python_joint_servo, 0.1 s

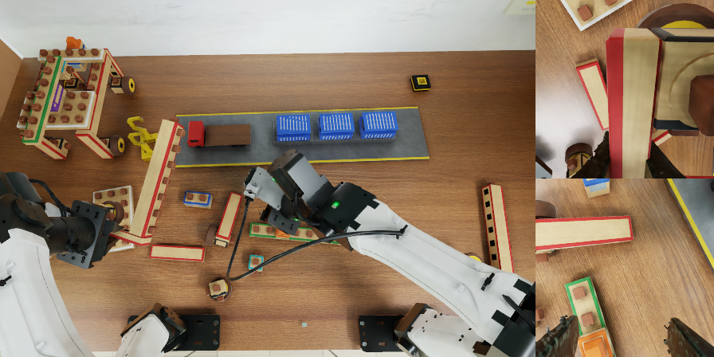R joints 45 88 60 -30 -7 -19, 256 37 133, 29 45 -85, 90 -42 8, 53. L joints 38 71 63 -78 17 -35, 187 337 176, 24 -18 -95, 92 -27 29, 15. Camera 60 36 785, 36 1 -93, 0 -100 -1
right.servo_j([0.780, 1.531, 1.048, -0.528, -0.115, -0.337])
right.gripper.move(0.053)
left.servo_j([0.668, 1.232, 1.099, -1.358, 0.296, -0.605])
left.gripper.move(0.015)

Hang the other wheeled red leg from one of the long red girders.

right.servo_j([0.773, 1.603, 1.135, -0.593, -0.143, -0.200])
left.gripper.move(0.000)
